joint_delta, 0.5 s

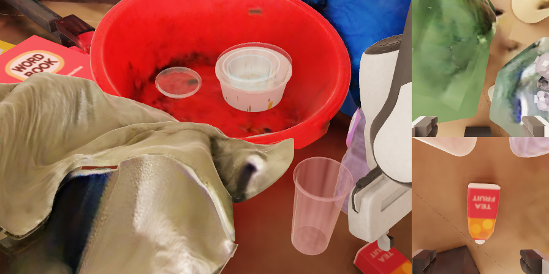R joints -29 18 -10 -170 -20 168 45, 168 -591 142, -33 10 -94, -32 -95 1, 77. L joints 1 -39 1 -158 -1 121 45, 337 454 464, 4 -2 -100, 2 -100 3, 78. Camera 153 -4 781, 38 -63 -68, -85 -53 1

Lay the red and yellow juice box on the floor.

done
